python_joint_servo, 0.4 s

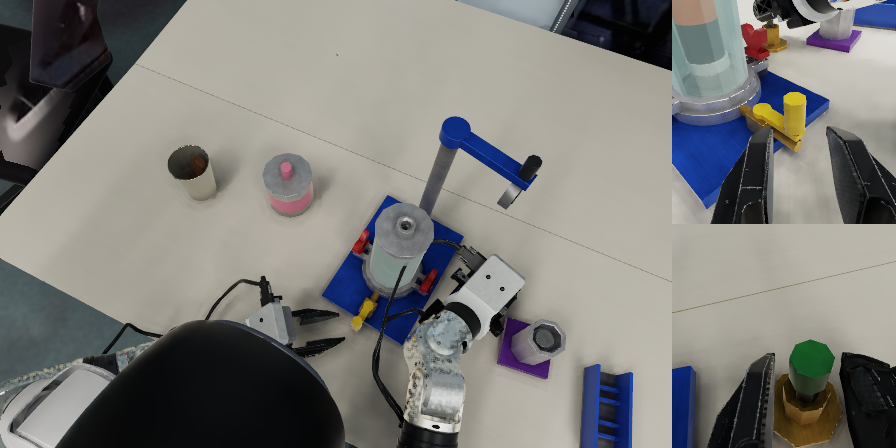R joints -29 -2 12 -3 22 34 -42, 387 -123 53, 90 -22 -37, -23 -97 0, 32. L joints 10 44 -30 -28 -17 -6 -6, 205 35 52, 68 -71 -17, -73 -69 0, 27. Camera 92 -37 697, 34 21 -92, 52 -85 0
right.servo_j([-0.510, -0.036, 0.202, -0.046, 0.384, 0.585, -0.728])
right.gripper.move(0.032)
left.servo_j([0.169, 0.766, -0.531, -0.493, -0.303, -0.099, -0.096])
left.gripper.move(0.027)

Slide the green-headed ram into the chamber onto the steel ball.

right.servo_j([-0.510, -0.038, 0.200, -0.054, 0.385, 0.587, -0.725])
left.gripper.move(0.028)
